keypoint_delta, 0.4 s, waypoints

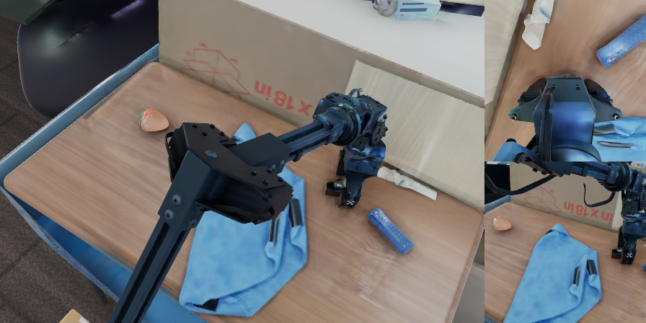R 159 557 379, 0 100 0, -12 0 -99, 51. Camera 572, 0 80 61, 100 0 0

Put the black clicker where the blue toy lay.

R500500500496500461505500540
